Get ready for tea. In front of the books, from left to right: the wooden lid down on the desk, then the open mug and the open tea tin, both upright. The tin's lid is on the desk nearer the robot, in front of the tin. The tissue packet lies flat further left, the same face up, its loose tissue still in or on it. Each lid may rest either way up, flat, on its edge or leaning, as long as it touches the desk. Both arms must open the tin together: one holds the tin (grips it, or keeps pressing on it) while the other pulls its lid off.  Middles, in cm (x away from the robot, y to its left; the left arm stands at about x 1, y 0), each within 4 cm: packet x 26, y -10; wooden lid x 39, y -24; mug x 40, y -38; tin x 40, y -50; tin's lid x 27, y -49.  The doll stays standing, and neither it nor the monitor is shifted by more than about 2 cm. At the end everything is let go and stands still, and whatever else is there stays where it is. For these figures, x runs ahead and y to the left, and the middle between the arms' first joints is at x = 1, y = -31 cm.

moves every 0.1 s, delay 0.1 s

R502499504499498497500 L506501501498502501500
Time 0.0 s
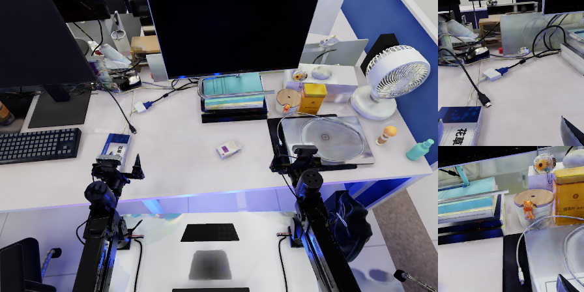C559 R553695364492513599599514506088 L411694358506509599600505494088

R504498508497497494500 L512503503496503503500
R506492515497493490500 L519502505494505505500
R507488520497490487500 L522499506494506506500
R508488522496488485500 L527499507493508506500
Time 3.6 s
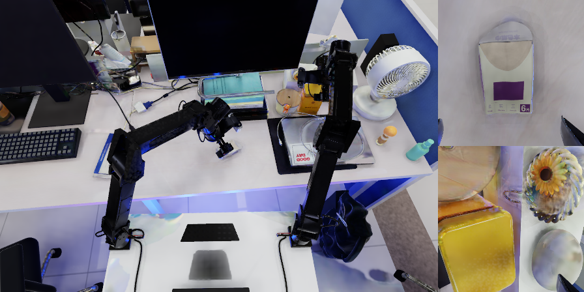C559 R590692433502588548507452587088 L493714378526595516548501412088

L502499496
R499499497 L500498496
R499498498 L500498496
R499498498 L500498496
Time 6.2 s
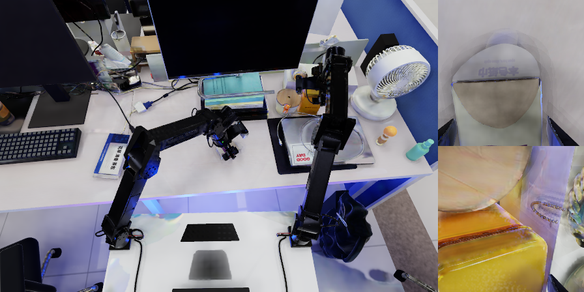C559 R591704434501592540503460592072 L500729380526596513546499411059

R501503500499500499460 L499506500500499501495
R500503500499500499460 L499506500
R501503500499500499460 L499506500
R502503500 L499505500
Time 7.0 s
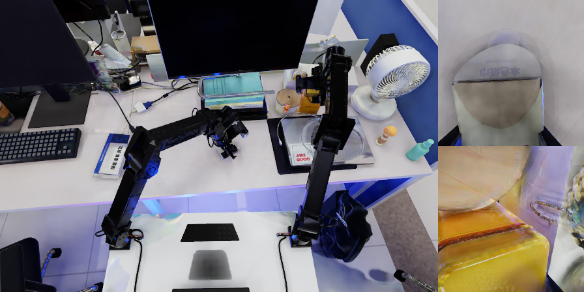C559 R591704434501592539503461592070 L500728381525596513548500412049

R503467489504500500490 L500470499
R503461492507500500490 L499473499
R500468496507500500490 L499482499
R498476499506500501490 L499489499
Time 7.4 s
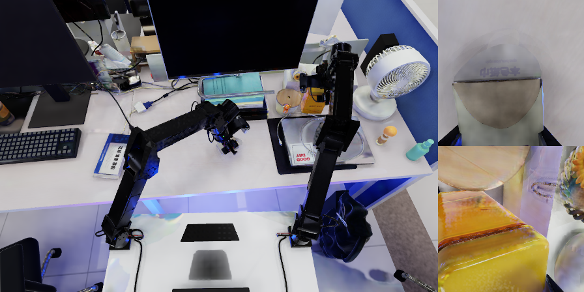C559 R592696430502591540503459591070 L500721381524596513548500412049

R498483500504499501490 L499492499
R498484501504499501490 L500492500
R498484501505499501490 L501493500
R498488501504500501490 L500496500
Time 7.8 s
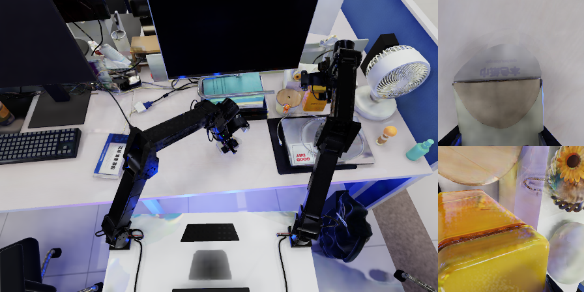C559 R592692429503591542502458591070 L500719381524596513548500412049

R498488502504500501490
R499488504504500501490
R499488503504499501490
R499490503504499501490
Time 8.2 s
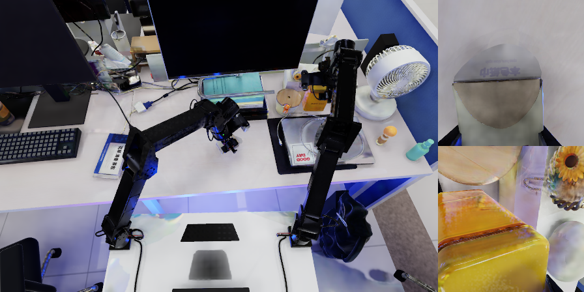C559 R592691428503591542502458591070 L500718381524596513548500412049

R498493503503500502490
R499492503503500501490
R499492502503500500490
R500497501
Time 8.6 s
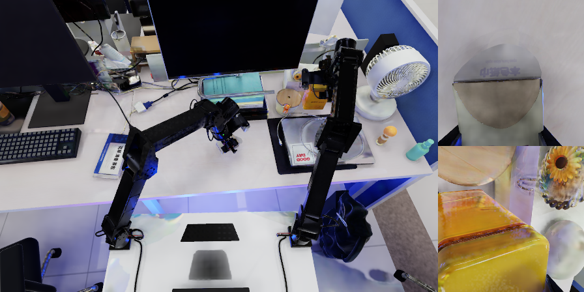C559 R592690429502590544503456590070 L500718381524596513548500412049

R500498501
hold
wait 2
R499496491500499500490 L491501497
R498493481 L482501494
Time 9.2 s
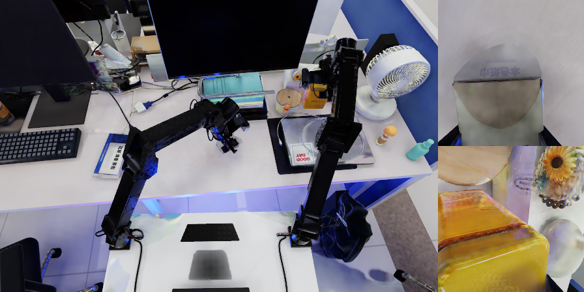C559 R592689429502589545503455589070 L499719380524596512548499412049

R496490473500497500490 L473501492
R494489472500496500490 L468500493
R494493479500497500490 L475501494
R486497480500497500490 L476501494
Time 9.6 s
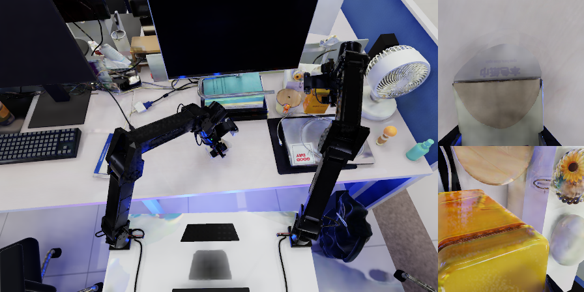C559 R590685419500590544501456590070 L488719376524596512549499413049

R478499478499497499490 L472502491
R476499479499496499490 L472501492
R473500484500497499490 L473501494
R471504485499498499490 L474503493
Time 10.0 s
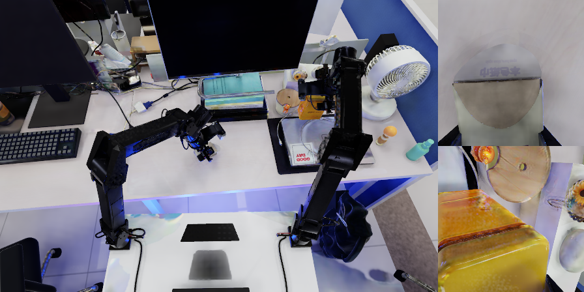C559 R584684411498590544498456590070 L478719372524596512549499413049

R468505485 L472503491
R478504490 L482502495
R479504491499499499490 L482501496
R476505488 L478502494
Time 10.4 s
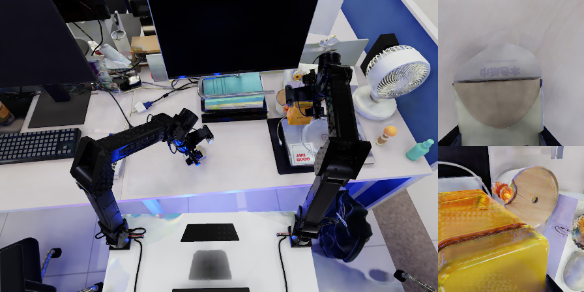C559 R572684405497590544495456590070 L468719368525596513549499413049

R467506484499498499490 L471503491
R476504490 L481502495
R479504491 L482502494
R475506489499500498490 L477503492
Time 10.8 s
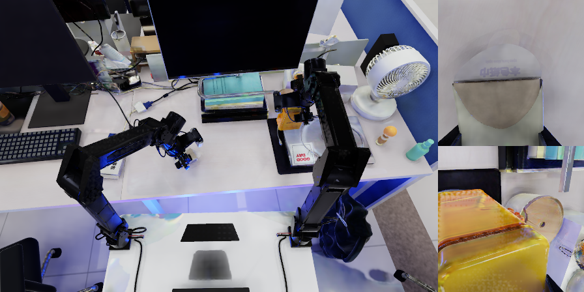C559 R561685400496590543492456590070 L459720365525596513549499413049

R469506486 L472503491
R468509487499499499490 L472504491
R470512487499500499490 L471504490
R472513488 L471505490
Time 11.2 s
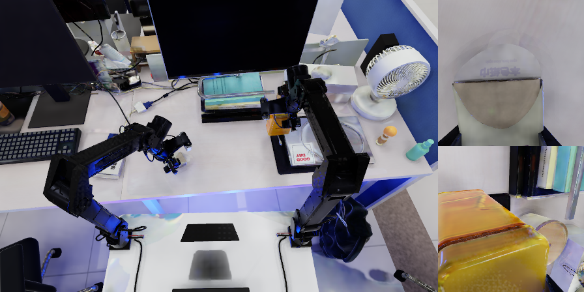C559 R549687394495590543490457590070 L448720361525596513549499413049

R472518491 L472507491
R474523493 L472511490
R482520495 L479510492
R488520497 L482513493
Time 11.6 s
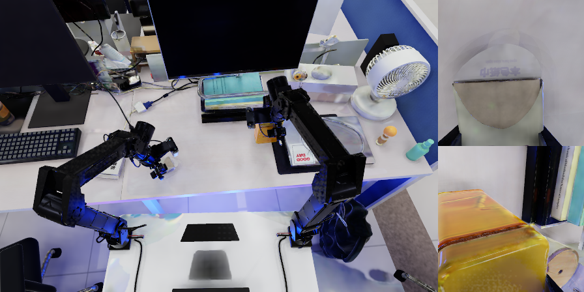C559 R539693390495591542489458590070 L438722358526596513549499413049

R491523499 L482517494
R495523500 L484520495
R498519501 L489518497
R501514503 L495514500
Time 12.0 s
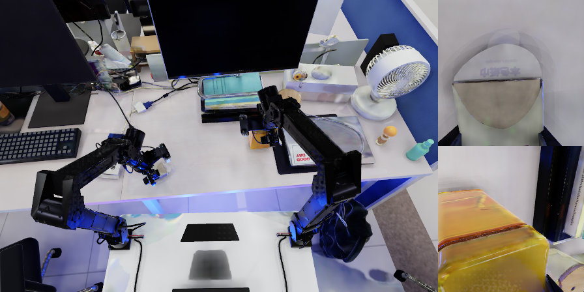C559 R534701388495590542490457590070 L430728354526596513549499413049

R502512502 L498511500
R503508502499500498520 L499509500499501500531
R503505501499500497520 L498508500499501501531
R502504501499500498517 L498505498499501501519
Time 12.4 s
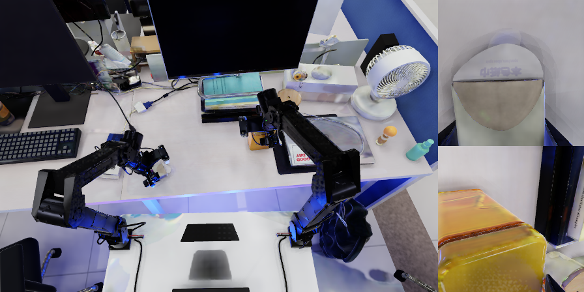C559 R533703389495590543490457590071 L430730355528595514548499412061

R503505499498500497500 L498502500
R503505498496500497500 L499495500
R503505498494500497500 L500487500
R503505497491500497500 L504479501499500500506
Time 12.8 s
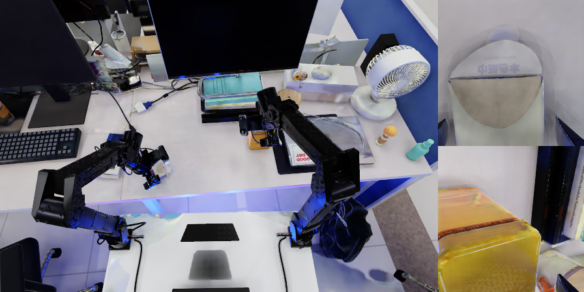C559 R533702390495590543490456589088 L430729354528595514547499412079

R502506496489500498500 L508477501499501498506
R502505495487500498500 L519479504500502494506
R502506494486499498500 L528482507501503490500
R502506493486499498500 L535488511502504486500
